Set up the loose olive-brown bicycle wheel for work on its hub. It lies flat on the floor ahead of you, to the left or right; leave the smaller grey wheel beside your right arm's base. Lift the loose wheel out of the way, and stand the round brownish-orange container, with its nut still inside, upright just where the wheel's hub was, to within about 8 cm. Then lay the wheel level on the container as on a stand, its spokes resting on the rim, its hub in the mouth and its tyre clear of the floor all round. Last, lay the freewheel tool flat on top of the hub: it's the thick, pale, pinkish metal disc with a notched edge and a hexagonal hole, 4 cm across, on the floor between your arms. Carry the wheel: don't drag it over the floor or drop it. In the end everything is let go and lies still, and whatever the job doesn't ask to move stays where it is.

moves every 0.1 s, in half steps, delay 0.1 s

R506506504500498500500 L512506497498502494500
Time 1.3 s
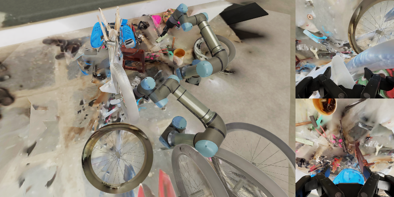C559 R532797600455588514465497406088 L469798430457589517463499407087

R510514509499494498500 L523512497496504491500
R519524514499490498500 L542530492493508481500
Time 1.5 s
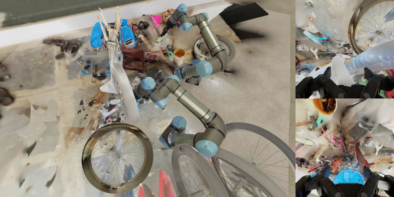C559 R533798601455588513466497406088 L471799429460590516462499408087

R523530519499488498500 L552542490490510476500
R533540523497484499492 L565572480485510469500
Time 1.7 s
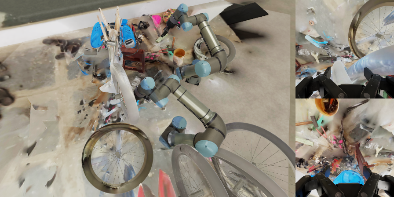C559 R535801602455589511470497405088 L475803428467593515459500409087

R539544527497482499492 L568590477484506465500
R544548530497480499488 L560614472485502469500
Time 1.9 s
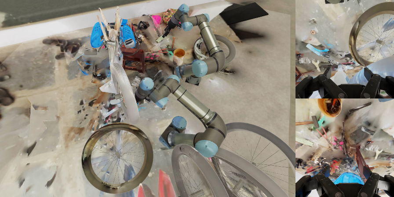C559 R538805605455589508475496403080 L482810426477597510457499410087

R547550531500480500495 L546620471488500475500
R549552532500478500491 L525628466494498485500
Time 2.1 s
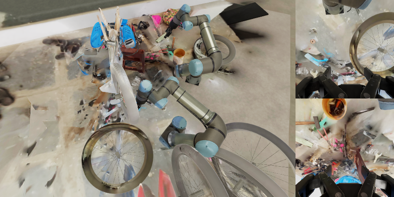C559 R542809607455589505482496402076 L486821424485599507456500410087

R550556534501478502495 L514626466497496493500
R551556531499476503491 L498626462501494504495
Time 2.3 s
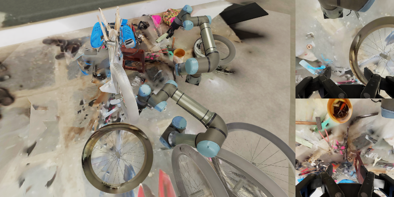C559 R547814610454589502489496401071 L488833421488599506457500410087

R551558531499476503495 L488626460504492509495
R553556530500476504491 L474618452507490517491
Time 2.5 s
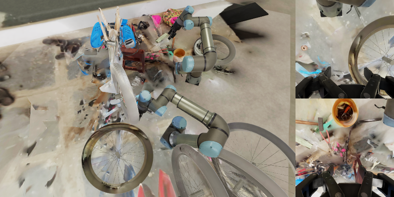C559 R552819613453588498496496400066 L487844417485599506459500409082

R555558530500476504500 L471610449507490519500
R559558528499476507491 L465592441508490520492
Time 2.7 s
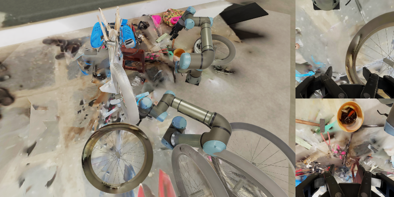C559 R557824616452588495504496400062 L484854413479598508462500407078

R561558527497476508500 L463578435508488520500
R565558528497476510491 L457556420509486522492
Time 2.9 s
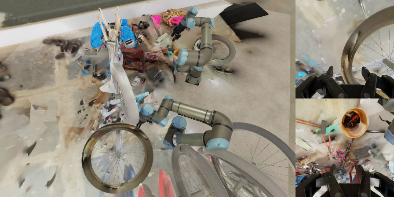C559 R562829619451587490511496401057 L481862407473596510465500406074

R567556527497476510500 L455544408507486523500
R572558525496476512491 L447522390506486521492
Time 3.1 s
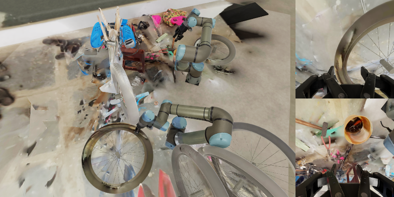C559 R568834621449585486519495402052 L476866399465593511470500405069

R576558523494476513500 L443512385506486519500
R577562521495476515494 L435502382505488517492
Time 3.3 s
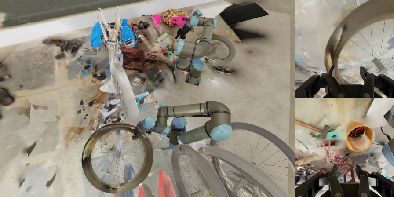C559 R575840623447582481527495404048 L471867389459591511474500403066

R571562517495476515500 L432500385504490516495
R548562507494480513500 L427502389503492514492
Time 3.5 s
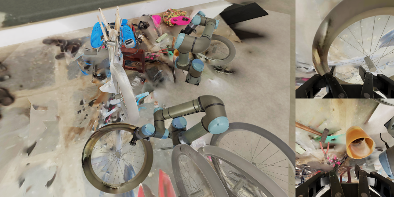C559 R582845625445580476534495406046 L465867378454588511477500403061

R525562498496484510500 L424506392503492512500
R501548491498492505500 L429514410502496510500
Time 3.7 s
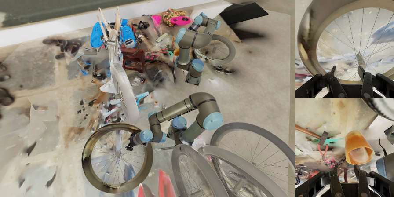C559 R584851625443577471539495408046 L459868369450586510480500402058

R490536491 L436516422501496508500
R489516494 L456524451
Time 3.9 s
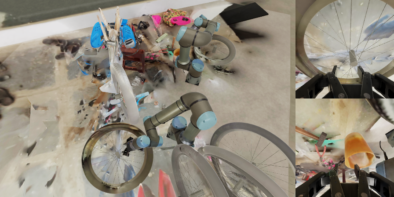C559 R584854624443577470541495409046 L453869361448585510480500402057

R494506496 L468528468
L487520488
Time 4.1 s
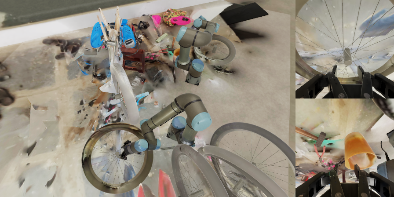C559 R583855624443577470541495409046 L449871358447584510481500402057

L493508494
hold
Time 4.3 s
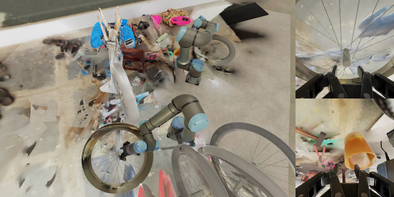C559 R583855624443577470541495409046 L449873357447584510481500402057

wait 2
R484508493 L484502502
R467516487 L465506505
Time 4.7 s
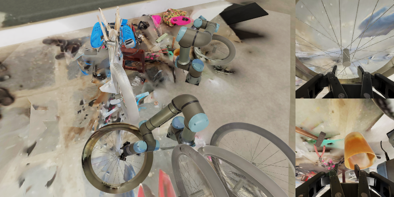C559 R583855624443577470541495409046 L448872357447584510481500402057

R454538482500500500494 L455528507500500500493
R456552481500500500494 L462548507500500500493
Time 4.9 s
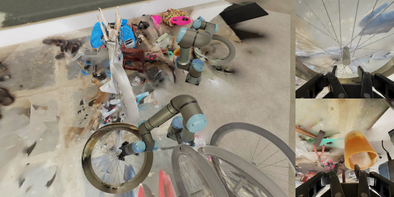C559 R579858622443577470541495409046 L444874358447584510481500402057

R468554485500500500490 L474552506500500500490
R477544490 L484540504
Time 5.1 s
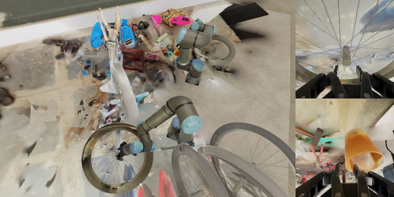C559 R575863620443577470541495409040 L441879358446584510481500402051

R484532493500500500495 L493532503
R486528493 L494530502
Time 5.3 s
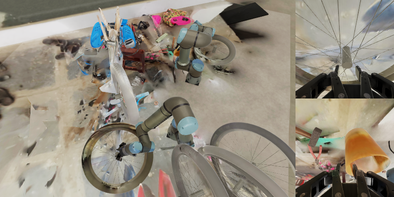C559 R574866620443577470541495409036 L440881359446584510481500402047

R492516497 L496520501
R497508499 L498510501
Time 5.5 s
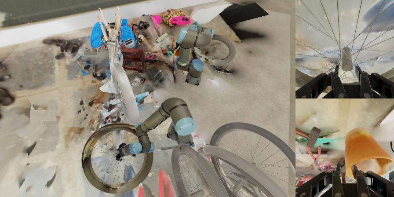C559 R573868619443577470541495409035 L440884359446584510481500402047

hold
hold
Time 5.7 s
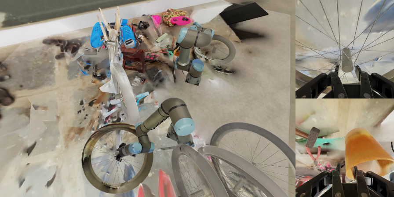C559 R573868619443577470541495409035 L440884359447584510481500402047

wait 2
R498500501498500501487 L500502500500500500491
R496500500500500500487 L500504500500500500491
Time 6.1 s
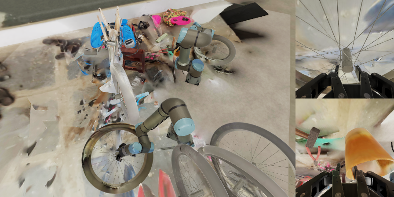C559 R573869619443577470541495409035 L440884359447584510481500402047

R498500501500500500474 L500502500500500500482
R498500501500500500486 L501502502500500500490
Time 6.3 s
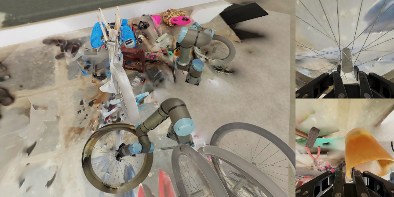C559 R573869619443577470541495409021 L440884359446584510481500402037

R500500500500500500479 L501500502500500500477
R500498500500500500489 L500500500500500500482
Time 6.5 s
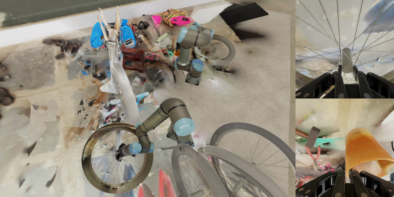C559 R573869619443576470541495409011 L440884359446584510481499402032

R500498500500500500489 L500498500502500499467
R500498500500500500489 L500498500502500499467
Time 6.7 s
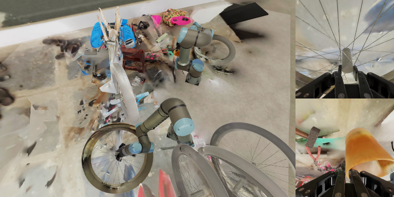C559 R573868619443576470541495409011 L440884359447584510481500402032

R502488499 L500488500500500500467
R503476501 L500476500
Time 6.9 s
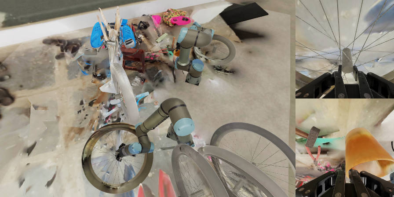C559 R573868619443576470541495409011 L440884359447584510481500402032

R491454493 L500456496
R478442487 L496440491
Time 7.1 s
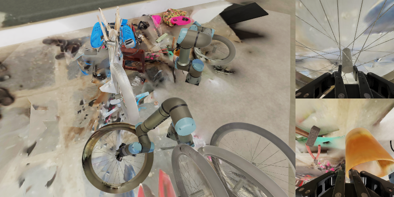C559 R573865619443577470541495409011 L441882359448585510481500402032

R451446468500498500490 L497424465
R435460457 L498418441499496503490
